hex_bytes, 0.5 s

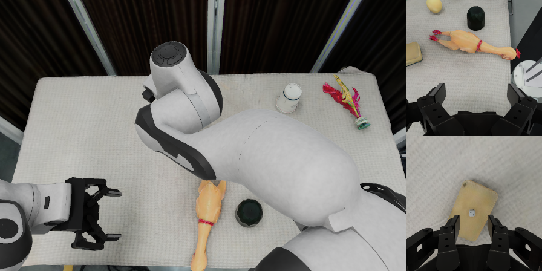R -64 785 375, 1 100 2, 63 -2 78, 40. L -197 687 101, 61 79 6, 9 0 -100, 85. Camera 886, 0 92 40, 100 0 0

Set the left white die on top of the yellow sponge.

77F7C86667FD7FE7F6885800800800800800800000
